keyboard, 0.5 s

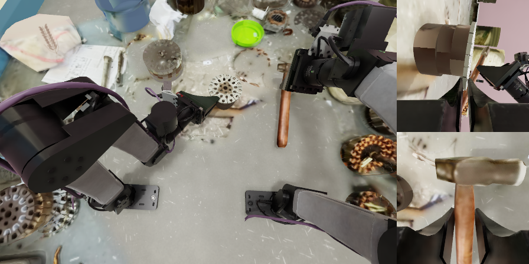R 247 445 285, -9 79 60, 99 16 -6, 28. L 30 469 254, 61 18 77, 12 -98 14, 7. Camera 546, -4 95 30, 100 4 0

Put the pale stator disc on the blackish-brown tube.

R> a2 f56 s7 k1 q1 x28 L> x7
